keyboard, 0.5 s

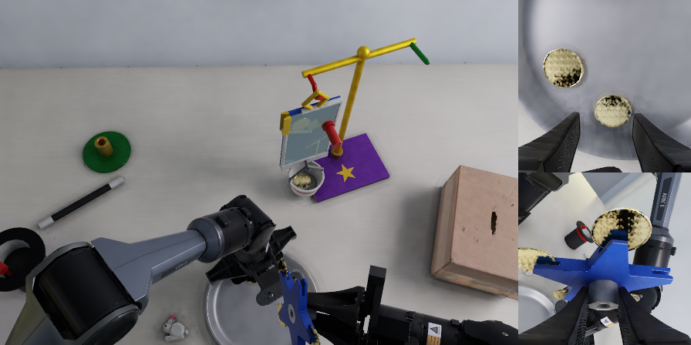R 62 618 125, -95 14 27, 5 -80 59, 24. L -18 835 248, 2 100 2, -87 3 -49, 45. Camera 862, -1 88 47, 100 1 0

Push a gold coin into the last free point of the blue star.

R> x12 L> w1
